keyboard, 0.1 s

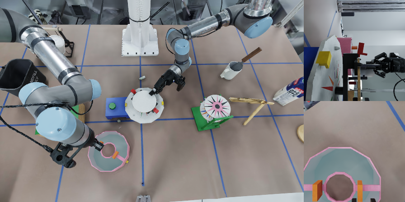R -219 661 99, 0 100 0, -87 0 50, 24. L 30 714 369, -68 2 -73, -2 -100 -2, 14. Camera 823, 4 91 42, 100 -4 0

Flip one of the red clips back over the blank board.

L> d3 w3
